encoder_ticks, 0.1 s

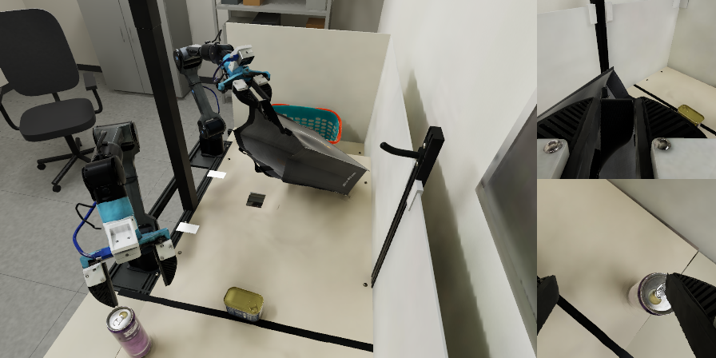R joints -60 50 -55 5 64 -12, 136 -477 223, 34 -47 -81, -76 -65 5, 91. L joints -39 58 -66 -13 28 14, 266 46 391, 69 -69 -24, -71 -71 0, 25. Camera 464 -750 825, -16 73 -67, 98 22 0
1370,2612,1426,2102,2773,1916,91,1603,2705,1299,1897,2371,2207,25

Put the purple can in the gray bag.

1289,2620,1440,2112,2780,1898,92,1603,2705,1299,1897,2371,2207,0
